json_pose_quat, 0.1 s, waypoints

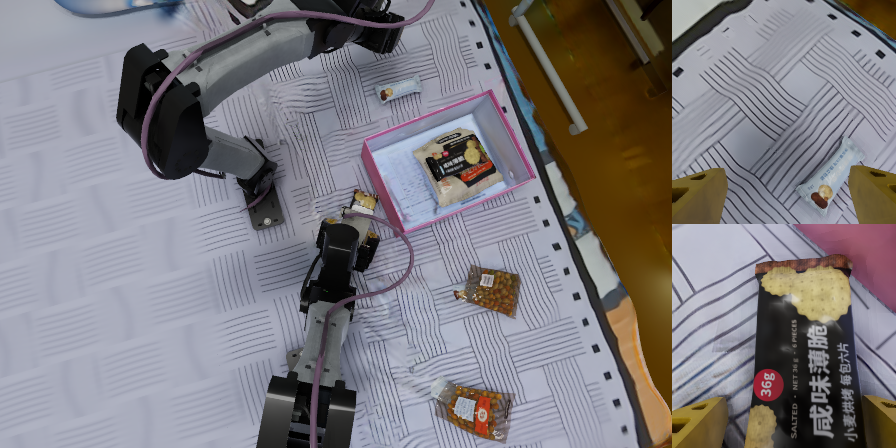R 169 76 6, 38 55 -75, 82 -57 0, 68. L 309 413 181, 53 42 -73, 70 -71 10, 62. Camera 105 -24 804, 4 15 -99, 96 -28 0
{"right": {"position": [0.169, 0.076, 0.006], "rotation": [0.166, -0.828, -0.432, -0.315], "gripper": 0.068}, "left": {"position": [0.309, 0.413, 0.181], "rotation": [0.093, -0.854, -0.370, -0.353], "gripper": 0.062}}

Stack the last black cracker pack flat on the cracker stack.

{"right": {"position": [0.175, 0.082, -0.001], "rotation": [0.158, -0.833, -0.431, -0.308], "gripper": 0.063}, "left": {"rotation": [0.091, -0.855, -0.371, -0.350], "gripper": 0.063}}
